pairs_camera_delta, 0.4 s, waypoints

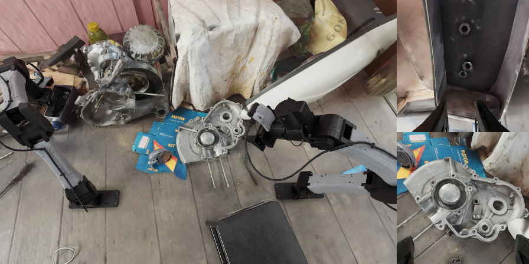R 177 -16 716, -60 -8 80, 46 -85 26, 85. L -694 -131 974, -13 35 93, 99 7 11, 25. Camera 936, 1 -44 -90

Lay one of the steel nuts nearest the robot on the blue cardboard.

R: position x=+0 y=+0 z=+0 rotation rx=+0.0 ry=+0.1 rz=-0.1 grip=-1 | L: position x=-10 y=+12 z=+30 rotation rx=-4.4 ry=-1.1 rz=-1.0 grip=-1
